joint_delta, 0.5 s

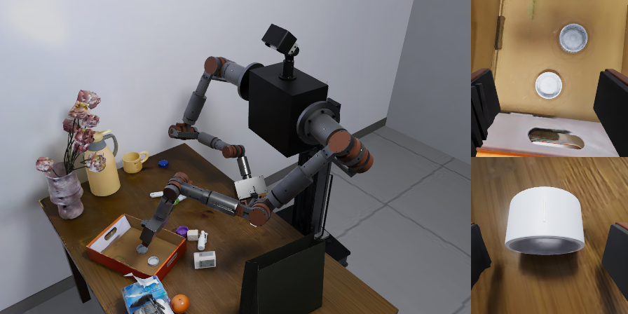R joints -65 82 4 -105 6 55 28, 230 34 35, 13 69 -71, 98 -19 0, 68. L joints -135 -98 130 -61 -24 75 2, 740 53 143, 25 -33 -91, -81 -59 -1, 57. Torso joints 552. Base. Head 0 50. Camera 1068 1200 1307, -44 -70 -56, -85 53 0

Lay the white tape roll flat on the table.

R499504500512499492499501 L500500500500500500500499 B500500500
